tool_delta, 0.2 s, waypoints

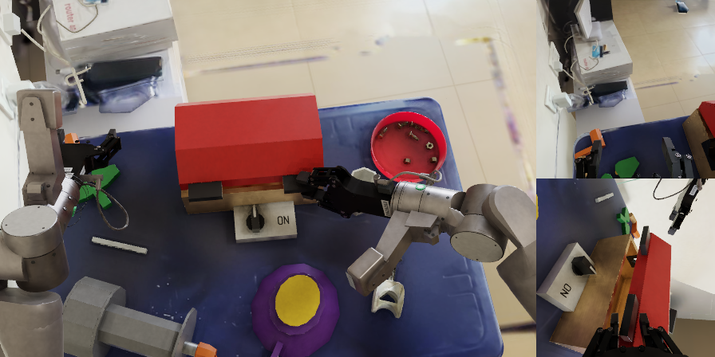R 59 860 322, -85 41 34, -27 -88 38, 25. L -272 834 390, 1 58 82, 100 -1 -1, 70. Camera 988, 0 93 36, 100 0 0

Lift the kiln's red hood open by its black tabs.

R496537492499500514494
